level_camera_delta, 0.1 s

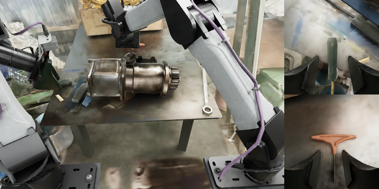R -59 403 738, 12 51 85, 99 -1 -13, 43. L -298 402 499, 70 64 32, 41 0 -91, 59. Camera 428, -2 69 73, 100 2 0

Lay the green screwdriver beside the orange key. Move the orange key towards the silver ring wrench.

R500500500500500500499 L500500500500500500495
